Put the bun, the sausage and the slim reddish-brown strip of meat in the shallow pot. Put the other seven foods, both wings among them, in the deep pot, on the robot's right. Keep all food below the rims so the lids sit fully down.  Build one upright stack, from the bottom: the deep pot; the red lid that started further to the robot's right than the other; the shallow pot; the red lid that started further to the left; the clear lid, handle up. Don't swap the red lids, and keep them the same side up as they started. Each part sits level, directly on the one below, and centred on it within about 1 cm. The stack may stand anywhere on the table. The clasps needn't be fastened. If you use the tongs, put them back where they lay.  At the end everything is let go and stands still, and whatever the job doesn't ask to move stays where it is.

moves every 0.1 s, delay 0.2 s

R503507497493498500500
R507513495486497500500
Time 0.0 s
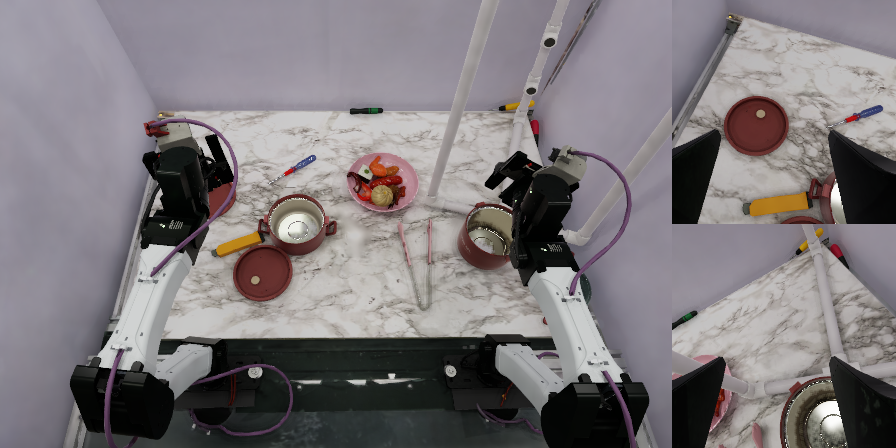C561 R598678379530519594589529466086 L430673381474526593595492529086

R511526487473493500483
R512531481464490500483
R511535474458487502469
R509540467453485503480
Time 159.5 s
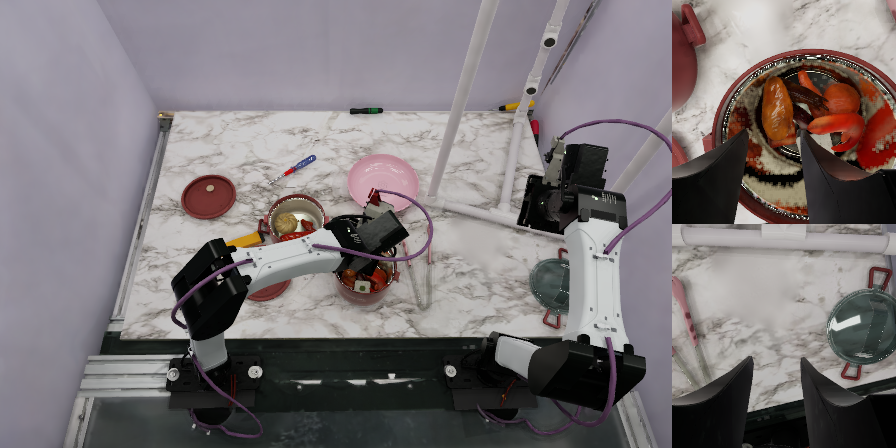C561 R604690357513583554597500476039 L513722350511582556592513462041

L499509498
L499504499
hold
hold
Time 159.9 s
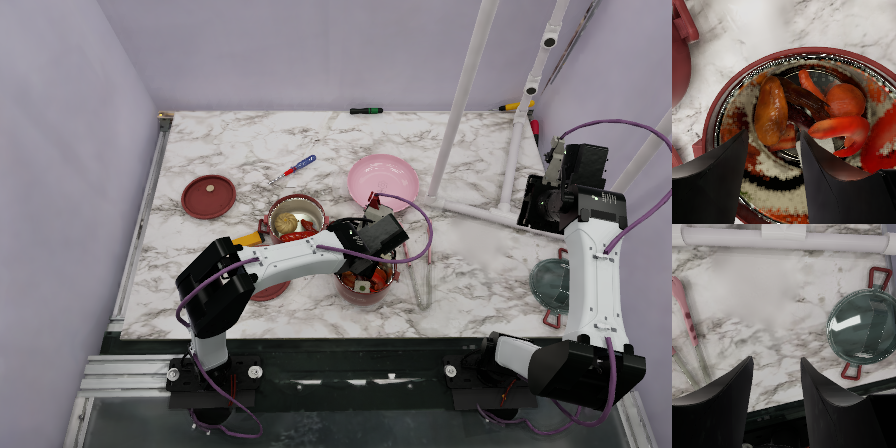C561 R604690357513583554597500476039 L513726350509583555592514463041

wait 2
L499486500
L497473500
L494457498498501501500
L493442497498502500500
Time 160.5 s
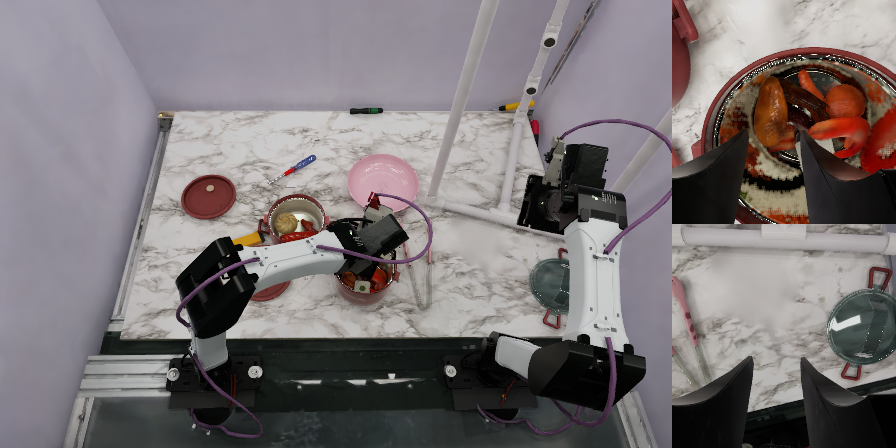C561 R604690357513583554597500476039 L513726350509583555592514463041

L480446491494507499500
L465458483490512498500
L441478477485517499494
L426496475483519499494
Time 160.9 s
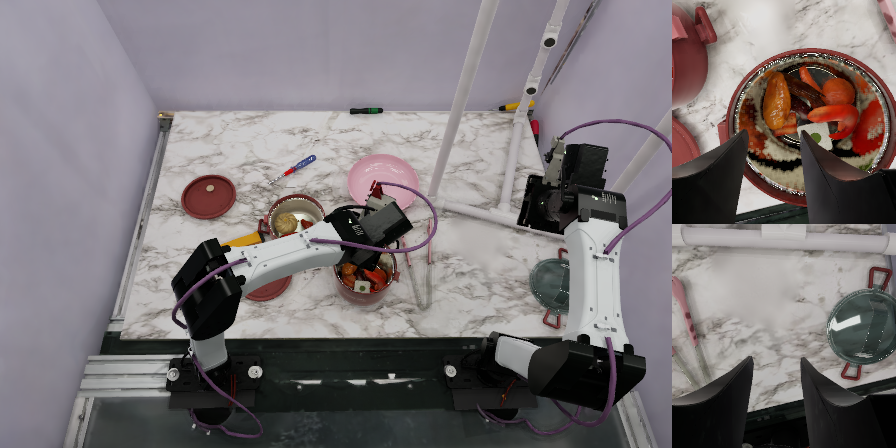C561 R604690357513583554597500476039 L512714349511584554591513461041

L421516473482520500494
L427526474484520500500
L444532477488517499500
L457535483491515497500
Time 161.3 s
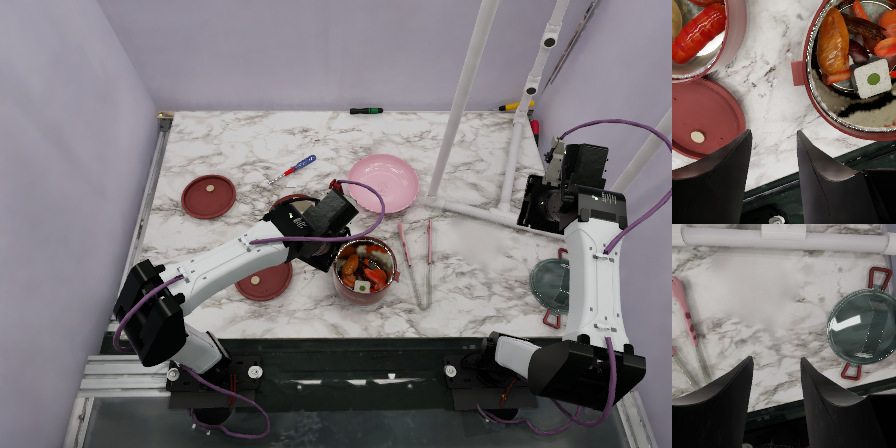C561 R604690357513583554597500476039 L489713344516590541587507451035

L476531488494511496500
L488527492496507497500
L501514497499506496500
L506505500500504495500
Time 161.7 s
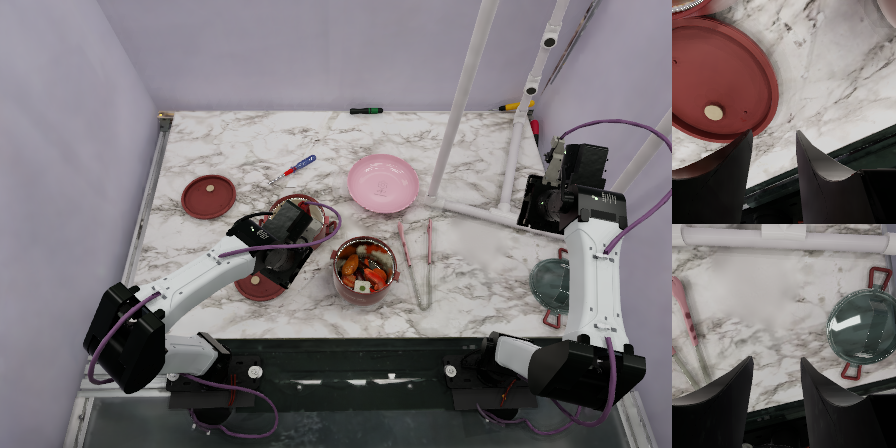C561 R604690357513583554597500476039 L471725338515594529583505444034

L507498502501504495500
L507497501500503495500
L505497500499503496500
L504497499499503496500
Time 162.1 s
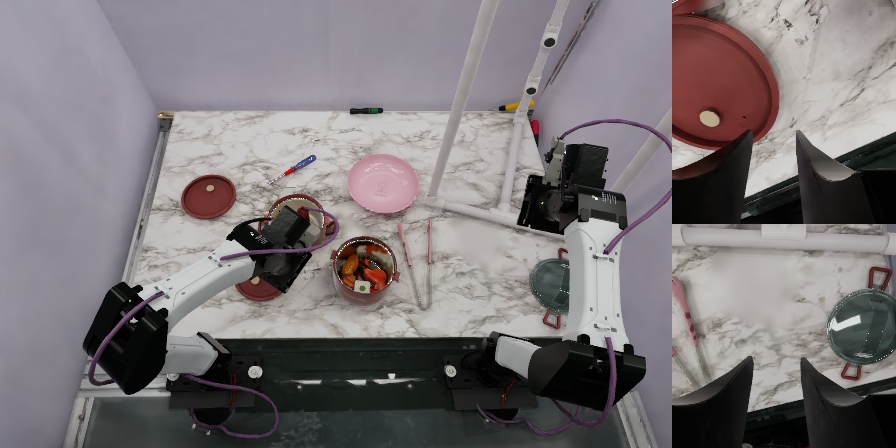C561 R604690357513583554597500476039 L471728338516594529582504443034

L503498499499502497500
L502498500
L501498500
hold
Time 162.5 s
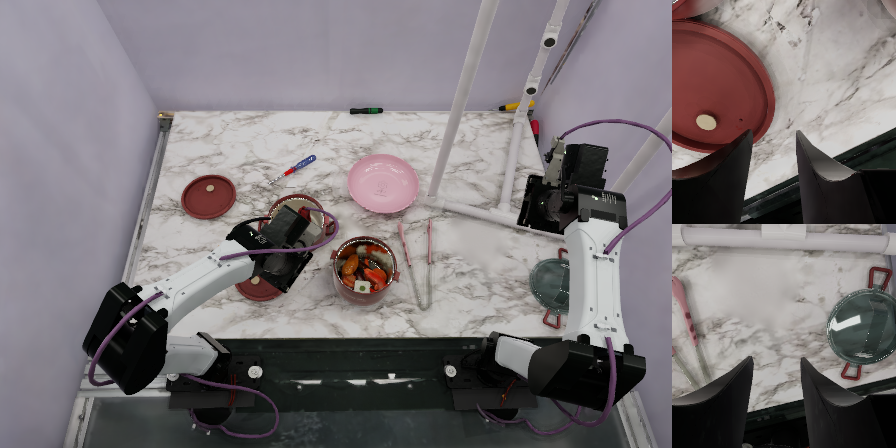C561 R604690357513583554597500476039 L472728337519594528581502441034

hold
hold
hold
hold
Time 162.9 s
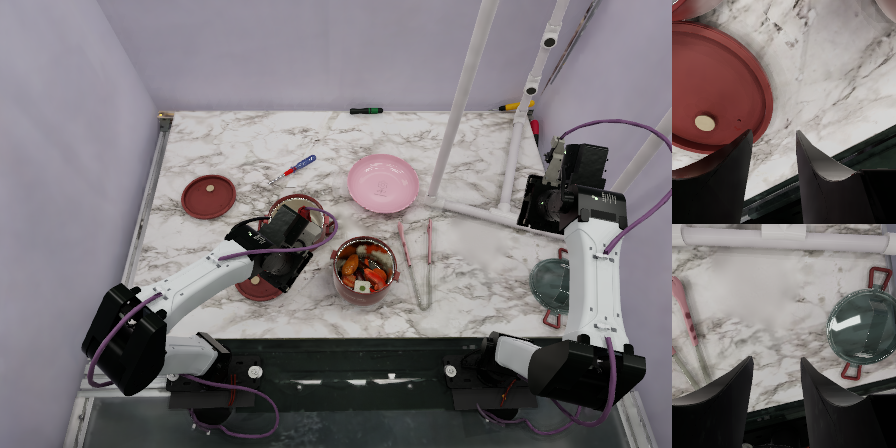C561 R604690357513583554597500476039 L472728337520594528580501440034

L498508502
L497517504
L497526506501500499500
L499532507
L502529506
L505524505
L504518503
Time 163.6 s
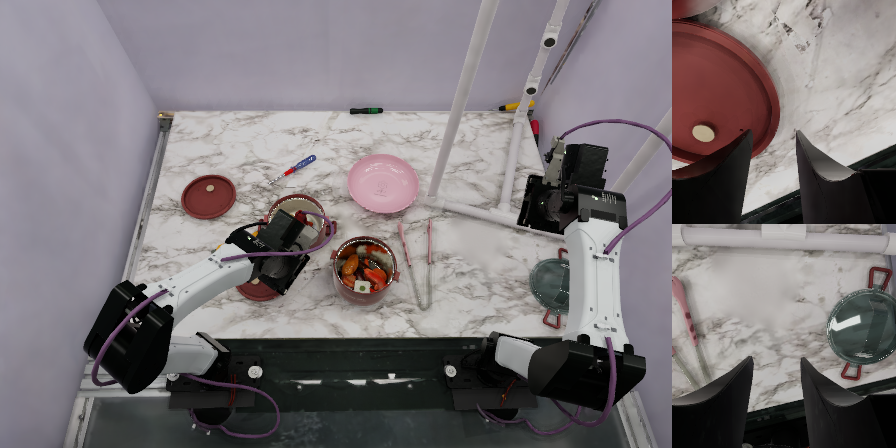C561 R604690357513583554597500476039 L471733338520594529581501441034

L502516500500501500500
L501512499
L501509499
L501507498
